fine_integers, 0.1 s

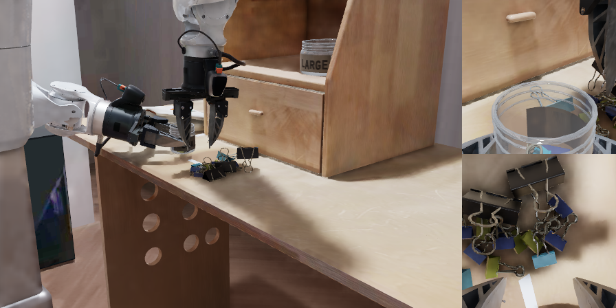R 366 -6 48, -3 1 -100, -97 23 3, 45. L 381 73 35, 69 -68 -26, -70 -71 0, 50. Camera -197 -792 323, 61 74 -29, 77 -64 -1
36589,-631,4826,19424,-24469,-409,4458,38103,7290,3506,20134,-8275,15471,4973

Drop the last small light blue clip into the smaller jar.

36120,-679,4356,20253,-23778,-396,4434,38102,7304,3520,20129,-8287,15488,883
